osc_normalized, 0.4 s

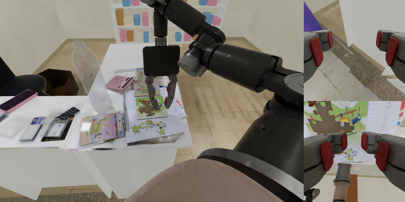R 364 -397 45, -30 23 -93, -60 -80 0, 39. L 607 413 -226, 74 0 -68, -1 -100 -2, 105. Base. Head -44 45. Camera 59 -54 532, 52 -48 -70, -68 -73 0

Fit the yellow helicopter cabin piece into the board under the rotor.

[-0.002, 0.002, -0.001, 0.000, 0.000, 0.000, 0.36, 0.000, 0.000, 0.000, 0.000, 0.000, 0.000, -1.00, 0.000, 0.000, 0.000, 0.000, 0.000]
